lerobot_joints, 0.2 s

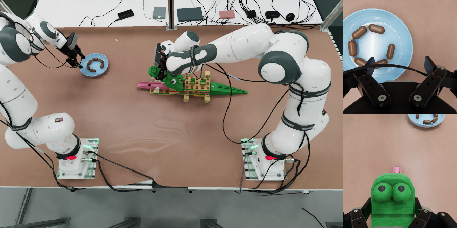R joints 34 28 20 -110 26 162 -60, 423 79 161, 4 55 -84, 100 -7 1, 75. L joints 18 22 -5 -116 -25 124 113, 550 568 111, -10 -41 -91, -99 -7 14, 88. Camera -268 -27 1087, 42 2 -91, 0 -100 -2
{"right_j1.pos": 34.3, "right_j2.pos": 28.0, "right_j3.pos": 19.8, "right_j4.pos": -110.2, "right_j5.pos": 26.3, "right_j6.pos": 161.9, "right_j7.pos": -59.9, "right_grip.pos": 85, "left_j1.pos": 18.1, "left_j2.pos": 21.7, "left_j3.pos": -4.6, "left_j4.pos": -115.8, "left_j5.pos": -24.7, "left_j6.pos": 123.6, "left_j7.pos": 113.1, "left_grip.pos": 99}

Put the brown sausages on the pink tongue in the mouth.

{"right_j1.pos": 34.6, "right_j2.pos": 28.5, "right_j3.pos": 19.6, "right_j4.pos": -109.8, "right_j5.pos": 26.1, "right_j6.pos": 161.6, "right_j7.pos": -59.7, "right_grip.pos": 39, "left_j1.pos": 20.2, "left_j2.pos": 28.0, "left_j3.pos": -5.6, "left_j4.pos": -111.7, "left_j5.pos": -27.9, "left_j6.pos": 124.4, "left_j7.pos": 125.7, "left_grip.pos": 100}
